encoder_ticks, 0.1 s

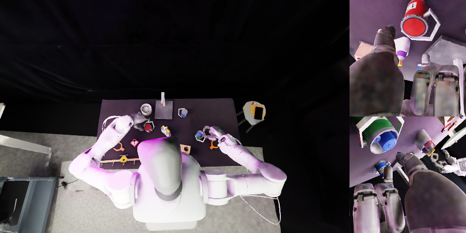R joints 21 -86 32 111 -77 -20 6, 356 -264 107, 9 63 -77, -98 17 2, 20, tips -40 -81 193, -37 -111 196, -24 -81 96, -2 -80 90, 17 -88 80. L joints 57 -65 22 100 -122 16 19, 427 190 113, -7 -15 -99, 86 -50 1, 70, tips -51 59 189, -51 145 195, -24 86 93, -4 87 86, 15 92 76. Camera 41 -14 1267, 36 -2 -93, -3 -100 2
2291,1071,2413,3308,1175,1824,2116,20,-40,-81,193,-37,-111,196,-24,-81,96,-2,-80,90,17,-88,80,2697,1314,2303,3184,659,2229,2259,70,-51,59,189,-51,145,195,-24,86,93,-4,87,86,15,92,76

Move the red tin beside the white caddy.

2291,1071,2413,3308,1175,1824,2116,22,-40,-82,193,-37,-111,196,-24,-81,96,-2,-80,90,17,-88,80,2696,1338,2291,3150,643,2214,2284,72,-51,59,189,-51,145,195,-24,86,93,-4,87,86,15,92,76
